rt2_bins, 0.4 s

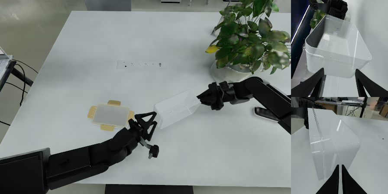R 474 -176 116, -6 96 -26, 99 9 10, 5. L 389 -4 116, 67 -73 -14, -31 -10 -95, 55. Base. Camera 221 27 591, 49 0 -87, 1 -100 0

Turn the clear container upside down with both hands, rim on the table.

0 138 126 132 128 82 132 242 139 130 131 143 87 94 114 128 128 128
